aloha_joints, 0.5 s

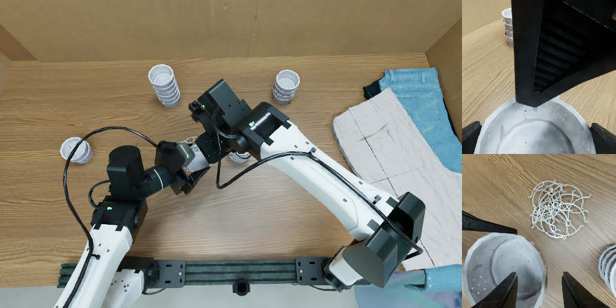R joints 44 105 95 -54 -12 7, 306 79 213, 18 45 -88, 64 -73 -24, 31. L joints -5 60 29 -2 44 23, 280 108 193, 54 -74 -39, -80 -59 1, 75. Camera 75 32 801, 33 -2 -94, -2 -100 1
[-0.089, 1.040, 0.499, -0.029, 0.762, 0.399, 0.83, 0.760, 1.826, 1.664, -0.936, -0.205, 0.127, 0.34]

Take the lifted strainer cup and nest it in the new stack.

[-0.089, 1.040, 0.499, -0.029, 0.762, 0.399, 0.66, 0.772, 1.849, 1.610, -0.880, -0.193, 0.150, 0.36]
